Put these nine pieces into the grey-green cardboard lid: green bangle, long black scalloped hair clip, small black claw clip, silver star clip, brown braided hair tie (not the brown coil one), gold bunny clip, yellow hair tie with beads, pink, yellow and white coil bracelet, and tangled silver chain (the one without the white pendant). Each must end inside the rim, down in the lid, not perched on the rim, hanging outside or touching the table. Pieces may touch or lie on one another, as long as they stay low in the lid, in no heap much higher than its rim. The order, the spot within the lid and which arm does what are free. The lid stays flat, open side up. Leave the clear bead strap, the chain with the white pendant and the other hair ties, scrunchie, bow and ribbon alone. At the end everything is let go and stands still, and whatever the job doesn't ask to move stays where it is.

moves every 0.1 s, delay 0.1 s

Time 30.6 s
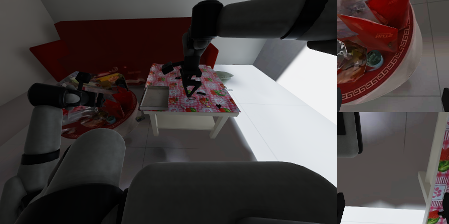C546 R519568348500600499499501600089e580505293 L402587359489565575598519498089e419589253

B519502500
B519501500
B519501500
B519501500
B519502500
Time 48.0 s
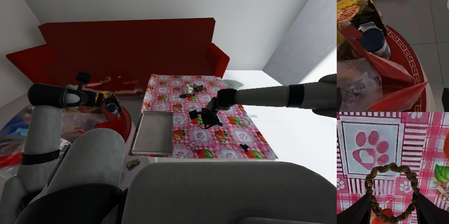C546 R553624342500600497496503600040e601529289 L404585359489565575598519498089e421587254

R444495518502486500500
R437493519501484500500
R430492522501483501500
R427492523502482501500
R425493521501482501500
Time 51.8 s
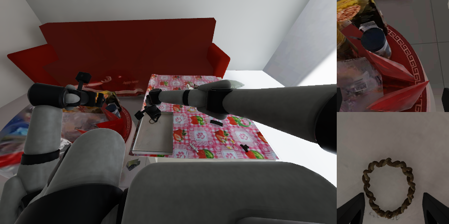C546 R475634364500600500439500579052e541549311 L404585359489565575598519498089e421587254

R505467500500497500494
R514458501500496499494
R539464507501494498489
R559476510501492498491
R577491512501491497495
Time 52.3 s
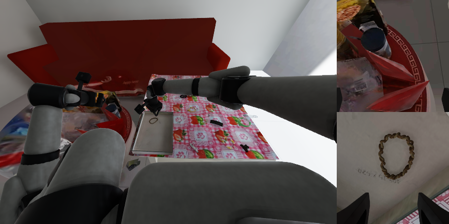C546 R480619364499600502431498572041e551540312 L404585359489565575598519498089e421587254

R583500512502491497500
R581503510502490498500
R578502510502489498500
R578500512503489498500
R577500511503489498500
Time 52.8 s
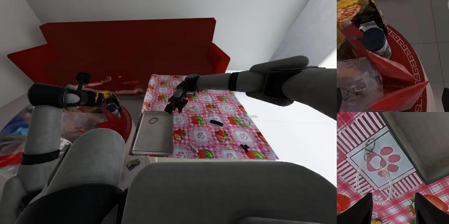C546 R518620369502600504417500557038e575534308 L404585359489565575598519498089e421587254

R577502510503489498500
R578504510503490498500e529500485
R576507510502491498500e525504488
R572510509502491499500
R561514505501492499500
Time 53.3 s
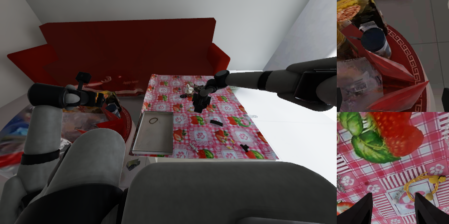C546 R554622375504599511407499537038e588532301 L404585359489565575598519498089e421587254

R551513504501493499500
R534507505501495500500
R523505503501496500500
R512503501
R506501500
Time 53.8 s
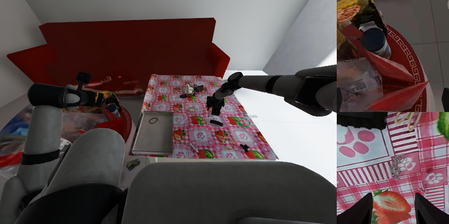C546 R574627377504599513404501526038e591535301 L404585359489565575598519498089e421587254

R502498501
R502498501
R501498501
hold
hold
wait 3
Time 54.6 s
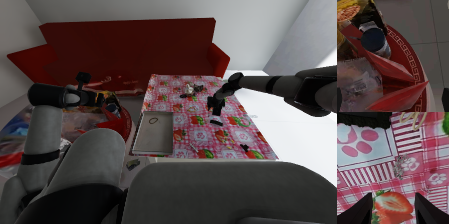C546 R575627378504599513403500526038e591536301 L404585359489565575598519498089e421587254

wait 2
R499502500
R498505500
R498506500
R497506500500501500500
R496505502
R497505502
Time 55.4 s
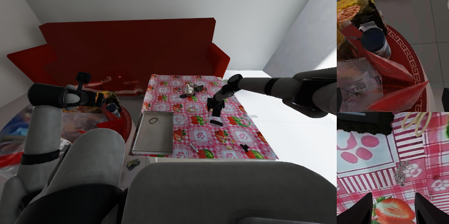C546 R575630377504599513404501526038e591537301 L404585359489565575598519498089e421587254

R497506501500501500500
R497506502
R497505502
R497505502
R497506502
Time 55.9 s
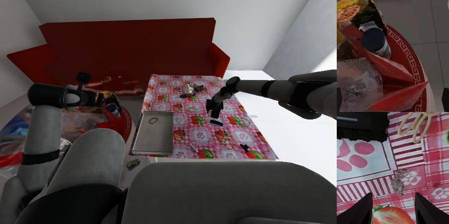C546 R574633377504599512404501527038e590539302 L404585359489565575598519498089e421587254

R497506501
R497506501
R498506502
R498506502
R498506501
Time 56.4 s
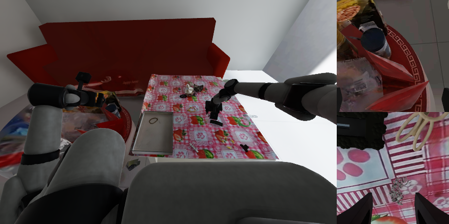C546 R574636377504599512404501527038e589541302 L404585359489565575598519498089e421587254

R498506501
R498505502
R498506502
R498508501
R500500500
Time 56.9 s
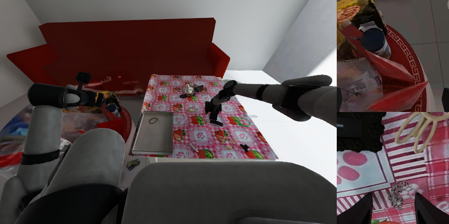C546 R574638378504599513404500527038e588542303 L404585359489565575598519498089e421587254

R500500500
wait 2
R500501499500500500494
R501501499500500500494
R500501500500500500489
R500500500500500500489
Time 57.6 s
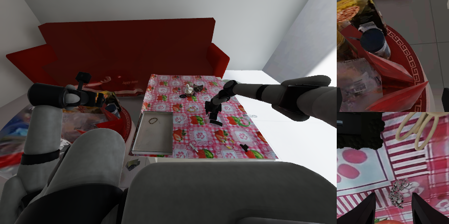C546 R574638378503599513404500527031e588543303 L404585359489565575598519498089e421587254

R499501499500500500489
R498501499500500500489
R498501499500500500489
R499501499500500500492
R499501499500500500492
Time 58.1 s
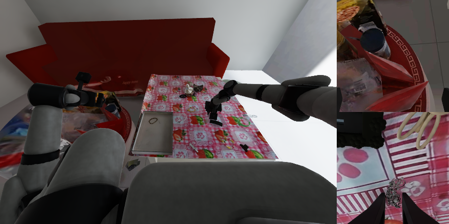C546 R574638378503599513404500527015e588543303 L404585359489565575598519498089e421587254

R499501499500500500495
R498501499500500500504
R498486499
R498471499
R501461500
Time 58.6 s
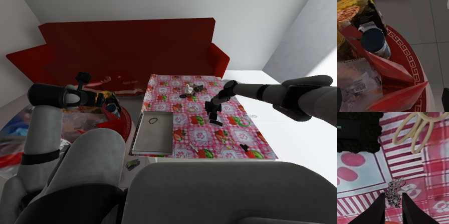C546 R573637377502599512404499527015e589542302 L404585359489565575598519498089e421587254

R505454504
R504471503
R503490499
R501499498
R501501497
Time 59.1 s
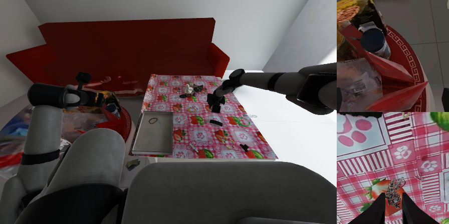C546 R573623379502599515404498527015e591534300 L404585359489565575598519498089e421587254

R501499498
R501499498
R501499498
R501499498
R501499498
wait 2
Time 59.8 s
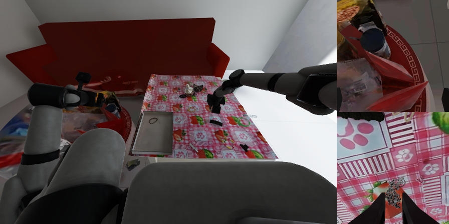C546 R574624379503599514404499527015e591534300 L404585359489565575598519498089e421587254

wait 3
R499499499
R497499499
R489499494500501500500
R482498491
R469497483500503500500
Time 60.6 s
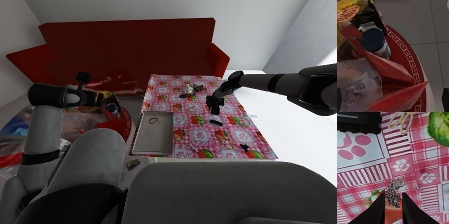C546 R571625375503599512404500527015e592533299 L404585359489565575598519498089e421587254

R461492480501505499500
R448492471501504499500
R442492468501505500500
R438492464501505500500
R438492465501506500500
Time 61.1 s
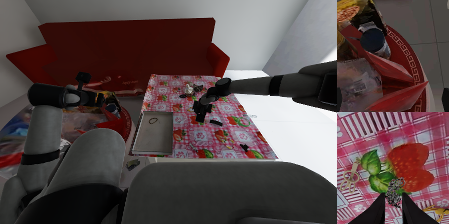C546 R547624360505599511406501535015e594529296 L404585359489565575598519498089e421587254

R435493464501505500500
R431493463501504500500
R430493461501504500500e477512518
R430494461500504500500e471516521
R429495460500504501500
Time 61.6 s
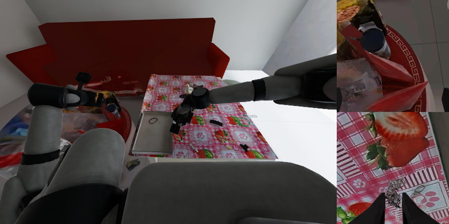C546 R516621341508599512411502545015e585530301 L404585359489565575598519498089e421587254

R428495460500503501500
R429499458500502501500
R431502459
R450520470
R467536482
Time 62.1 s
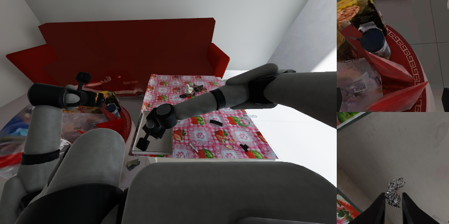C546 R484621321508599511413502549015e564539310 L404585359489565575598519498089e421587254

R487537495
R493527500
R495513503501501502514
R496505505502501501514
R496500503502500501510
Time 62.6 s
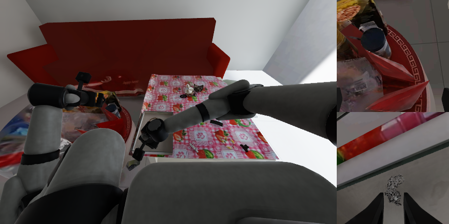C546 R480635318509599510414503550022e556549311 L404585359489565575598519498089e421587254

R496499502
R496498503
R496498503
R496498503
R497499502
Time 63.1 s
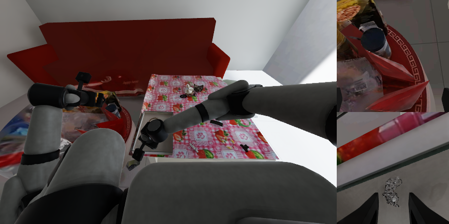C546 R479635318509599510413503550027e555549311 L404585359489565575598519498089e421587254

R499499502
R500499502
R500499502
R500499501
hold
R500499501
R500499502
R500499501
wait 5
R500497501
R500496501
R500487500500501500500
R500479499
R506464502499505501500
R515455505499508500500
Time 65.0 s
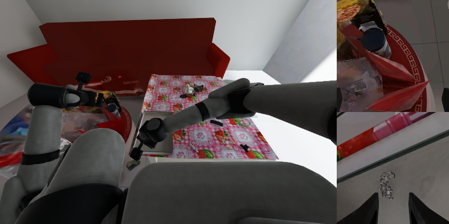C546 R478630318507599511414500551027e557547311 L404585359489565575598519498089e421587254

R541466511499512500500
R562480514499514500500
R579495518499518499500
R579499520499520500500
R577500517499519501500
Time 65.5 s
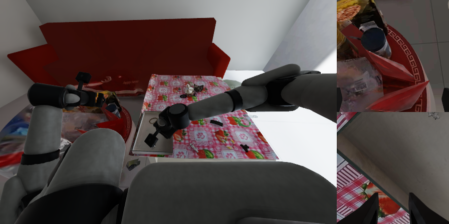C546 R502619323508599508427500569027e578537306 L404585359489565575598519498089e421587254

R577500518499519502500
R577500517499519502500
R577501515498519502500
R576501514498518502500
R576501515499518502500
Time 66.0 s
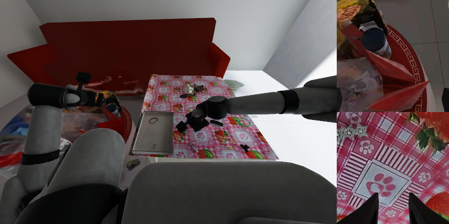C546 R539619333507600505453499588027e602531288 L404585359489565575598519498089e421587254

R577502515499519502500
R579502515499519501500
R577501515499518501500
R575501515498518502500
R575504515499519502500
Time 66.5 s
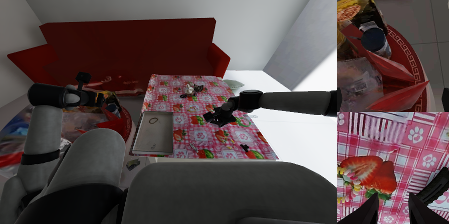C546 R576620342505600502483499598027e612526274 L404585359489565575598519498089e421587254

R575506514499519502500
R571510512498517503500
R568510513499517503500
R558511510499515502500
R549511508498512502500
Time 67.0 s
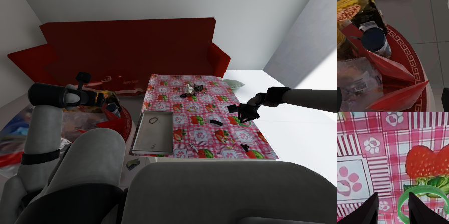C546 R614624350503600501515499599027e614528272 L404585359489565575598519498089e421587254

R529508508498508503500
R519505506499506503500
R507503503499502503500e502508502
R501501501
R499501498
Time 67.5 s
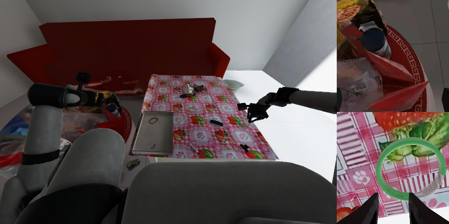C546 R628627354500600501527499596027e614533275 L404585359489565575598519498089e421587254

R498500498
R499499498
R498498499
R498498499
R498499499
R498498499
R498498499
R498498499
R499498499
R499498499
hold
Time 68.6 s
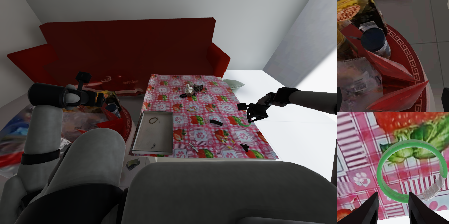C546 R627627354500600500527500596027e614534275 L404585359489565575598519498089e421587254

R499499499
R499499499
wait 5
R500500499
R499503496500501500500
R498505494
R497510493
R498515492
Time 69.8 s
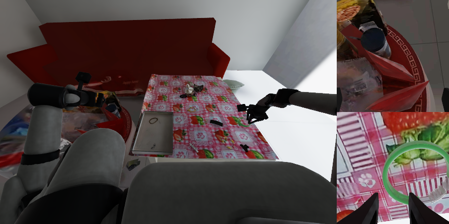C546 R627629352499600499526501597027e615534274 L404585359489565575598519498089e421587254

R498518494
R499519496
R499515500
R498512502
R498506503
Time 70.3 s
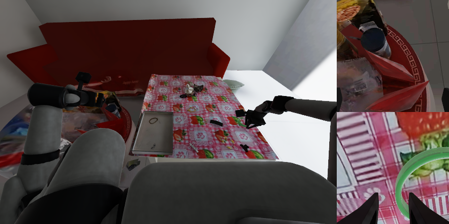C546 R627637349499600498527502596027e615537274 L404585359489565575598519498089e421587254

R499503503
R500500504502500499494
R501500504502500499494
R500500503501500500489
R499500502501500500489
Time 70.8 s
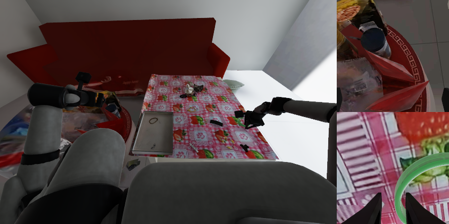C546 R626638349499600498527502596020e615538275 L404585359489565575598519498089e421587254

R499500502501500500490
R499500502501500500493
R499500502501500500495
R499500502501500500495
R499499502501500500495
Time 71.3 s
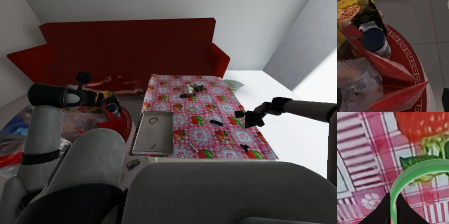C546 R627638349499600499527502596005e615538275 L404585359489565575598519498089e421587254

R498500502
R499500501500500500504
R499484501
R498469501
R499460501
R504455503
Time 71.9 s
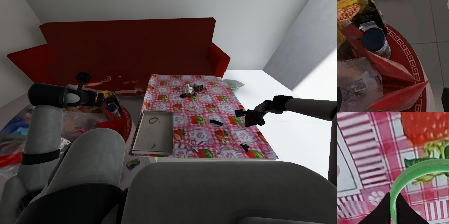C546 R625633349499600498526502597005e615535274 L404585359489565575598519498089e421587254

R503472501
R501489500
R500498499
R499500498
R499499498
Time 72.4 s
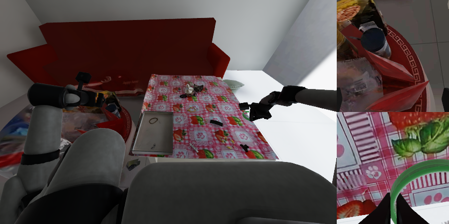C546 R626623351500600501526499597005e615530271 L404585359489565575598519498089e421587254

R499499498
R499499498
R499499498
R499499498
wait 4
R499499500
R498499500
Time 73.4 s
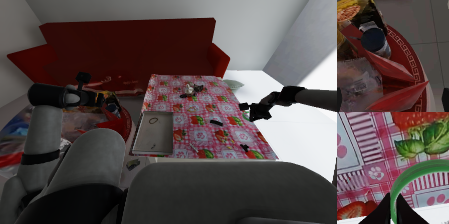C546 R626623350500600500527500596005e615530271 L404585359489565575598519498089e421587254

R489499500
R482498501500499500500
R467498503501497500500
R458495507502496500500
R442495508502494500500
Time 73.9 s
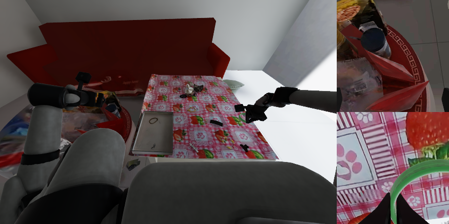C546 R618624348500600497526503597005e615529271 L404585359489565575598519498089e421587254

R433495508502494500500
R425494509502493501500
R425494510502493501500
R425494509502493500500
R423495508502493500500
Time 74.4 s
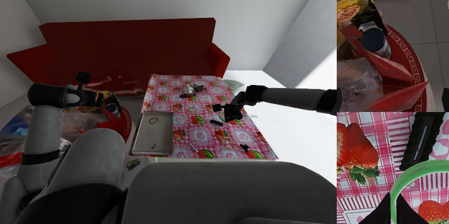C546 R585623349499600496518504598005e611531278 L404585359489565575598519498089e421587254

R422495509502493500500
R421494509502493501500
R420494507502492501500e471520535
R420494506502492501500e465520536
R420496505501493501500
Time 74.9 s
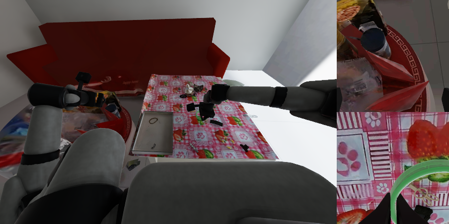C546 R548621351500600498508502600005e599539293 L404585359489565575598519498089e421587254

R420496506501493501500
R422496505501494500500
R421493506501495501500
R423498505501496501500
R427504504501496500500
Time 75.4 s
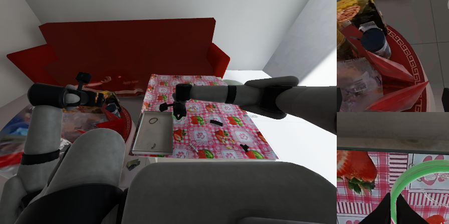C546 R512621353500600498500502600005e576546308 L404585359489565575598519498089e421587254

R448520501
R466533499
R489536499
R497527501
R498512503502500501514
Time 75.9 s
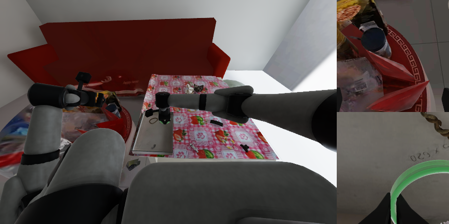C546 R494633352501600497498503600005e558555311 L404585359489565575598519498089e421587254

R497504504502499501514
R497500503502499501511
R497498504
R499498505
R499498504
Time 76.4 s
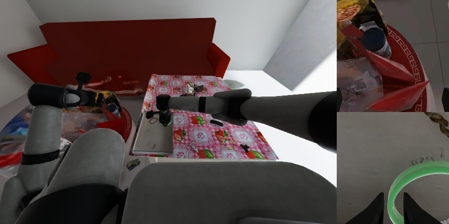C546 R495635353500600497498503600017e558557311 L404585359489565575598519498089e421587254

R498498504
R497497504
R497497504
R498498504
R498498504
R498498504
R498498504
R499498504
R499498502
R499498502
R498498502
R498498502
R499498502
R498498502
R499498502
R499498501
R499498501
R498498502
R498498502
R499498502
R498498501
R498497501
R499495502
R499487502
R499479501500501500500
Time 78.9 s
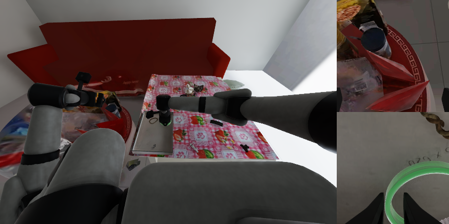C546 R494635353500600499497501600017e559556311 L404585359489565575598519498089e421587254

R506465502500503500535
R514456502500504500535
R539465505500506500522
R560479506500508499500
R579495507500512498500
